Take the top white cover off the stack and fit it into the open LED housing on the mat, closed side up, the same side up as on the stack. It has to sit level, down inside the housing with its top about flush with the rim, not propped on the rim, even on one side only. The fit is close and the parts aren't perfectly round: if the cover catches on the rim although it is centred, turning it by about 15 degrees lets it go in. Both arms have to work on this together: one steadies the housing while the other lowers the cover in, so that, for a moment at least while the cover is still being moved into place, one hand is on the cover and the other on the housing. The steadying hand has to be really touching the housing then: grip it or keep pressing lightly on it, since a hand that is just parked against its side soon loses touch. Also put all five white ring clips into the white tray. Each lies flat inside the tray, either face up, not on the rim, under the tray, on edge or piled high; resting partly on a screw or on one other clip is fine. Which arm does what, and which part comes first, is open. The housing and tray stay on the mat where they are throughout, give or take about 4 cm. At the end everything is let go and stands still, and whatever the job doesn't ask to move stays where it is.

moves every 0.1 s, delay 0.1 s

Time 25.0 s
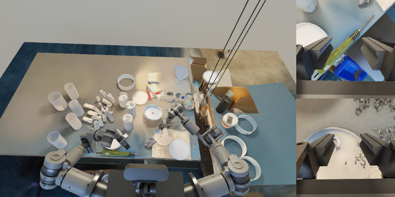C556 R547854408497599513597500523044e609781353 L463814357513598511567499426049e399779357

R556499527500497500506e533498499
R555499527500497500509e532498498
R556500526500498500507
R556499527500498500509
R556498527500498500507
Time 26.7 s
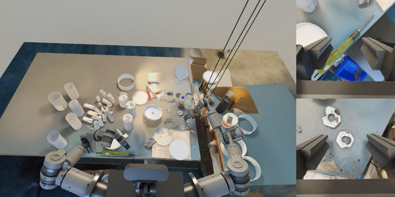C556 R601859432496599513594500533062e636775353 L463814357513598511567499426049e399779357

R497512499
R500511499
R500506500500500500460
R500502500500500500460
R500500500500500500460
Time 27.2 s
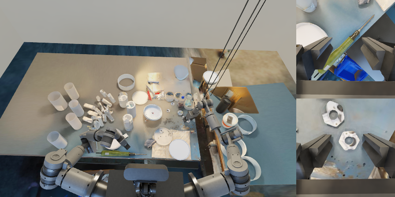C556 R600864432496599512594500533033e634776352 L463814357513598511567499426049e399779357

R500500500500500500468
R500500500500500500473
R500500500500500500473
R500500500500500500473
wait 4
R498485501
R496471502
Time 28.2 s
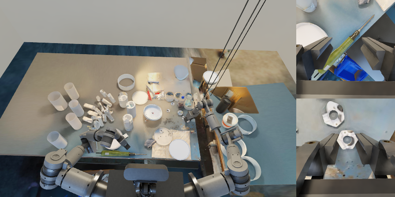C556 R600863432496599512594500533028e634777352 L463814357513598511567499426049e399779357

R475477489500501500490
R454488473500503500490
R445495467500502500490
R446498466500502500490
R445498466500502500490
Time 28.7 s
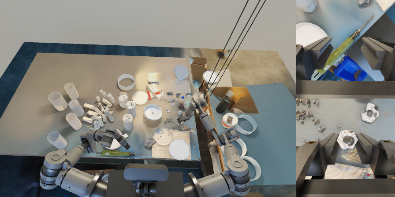C556 R580854422496599513596500528028e628779352 L463814357513598511567499426049e399779357

R445498466500502500490
R445497466500502500490e462514490
R445497466500502500490e459512489
R444498466500503500490
R444498466500502500490
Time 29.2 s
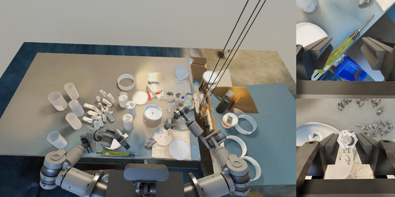C556 R550853405497599513597500522028e610785348 L463814357513598511567499426049e399779357

R454504472
R463510478500501500490
R480514488
R493516496
R500510500
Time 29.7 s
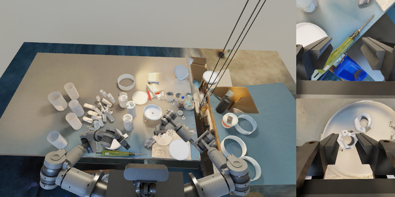C556 R531858394498599513598500520028e595788344 L463814357513598511567499426049e399779357

R500502500
hold
hold
R500500500500500500516
R500500500500500500516
R500500500500500500515
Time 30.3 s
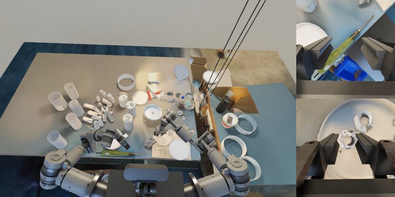C556 R532859394498599513598499520037e595788343 L463814357513598511567499426049e399779357

R500500500500500500506
hold
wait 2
R507488506
R514477511
R531484526501501500500
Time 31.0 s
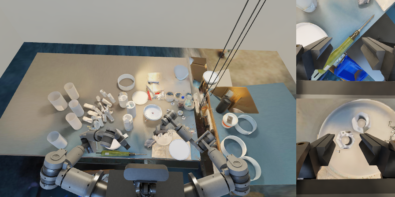C556 R533856395498599513598499520042e597787344 L463814357513598511567499426049e399779357

R545495537500502500500
R551499541500503500505
R551500540500502501505
R551500541500502500506
R551500541500503500505
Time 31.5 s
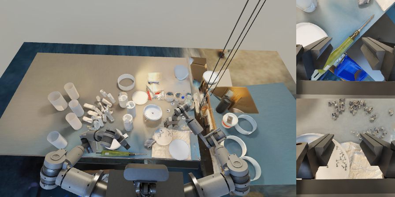C556 R558853414498599513598500518045e612783351 L463814357513598511567499426049e399779357

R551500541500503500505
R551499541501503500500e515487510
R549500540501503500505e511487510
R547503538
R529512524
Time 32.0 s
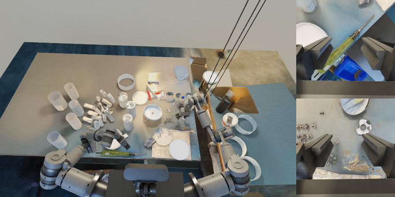C556 R585854435499599513599499514049e621776356 L463814357513598511567499426049e399779357

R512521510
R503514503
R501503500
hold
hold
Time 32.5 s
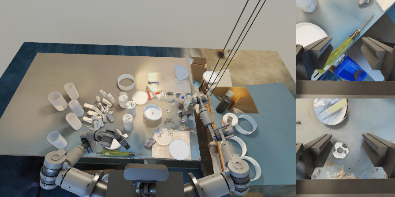C556 R592859439499599513599499513050e621774358 L463814357513598511567499426049e399779357

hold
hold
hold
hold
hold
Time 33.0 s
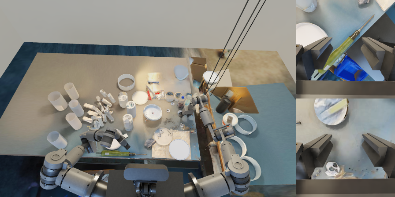C556 R592859439499599513599500513050e622774358 L463814357513598511567499426049e399779357

R499489498500499500500
R499477496500497500500
R497484492500483500500
R496495488500471500500
R495499484499469500500
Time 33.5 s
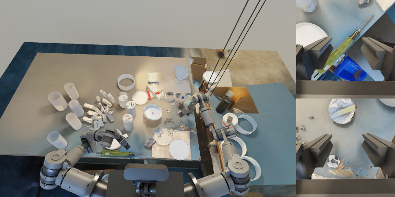C556 R589852437495599514592500538050e625773357 L463814357513598511567499426049e399779357

R495500483499469500500
R494500483500469501500
R495500483500469500500
R495500482500469500500e503504496
R494500482500469500500e502504496
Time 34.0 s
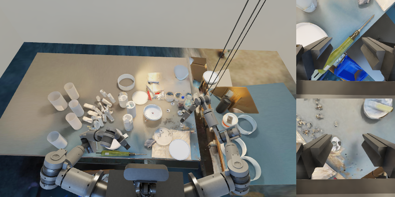C556 R586853428489599508557500582050e631774355 L463814357513598511567499426049e399779357

R495502484499470500500
R495501485499470500500
R497512491500484500500
R499524497
R500516499
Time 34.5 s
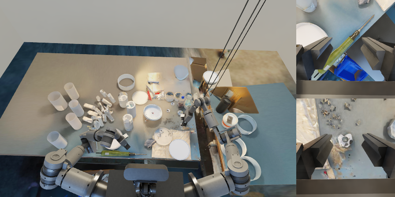C556 R584856421486599502516501599050e631775354 L463814357513598511567499426049e399779357

R499503499
hold
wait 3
R500506500
R501511501
R500511501
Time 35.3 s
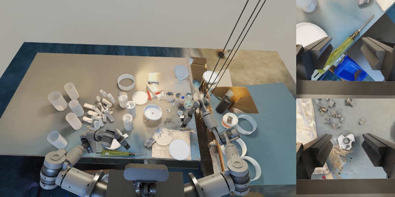C556 R584860421487599501516501599050e631777353 L463814357513598511567499426049e399779357

R500511500
R500506500501500500460
R500502500501500500460
R500501500500499500461
R500500500500500500469
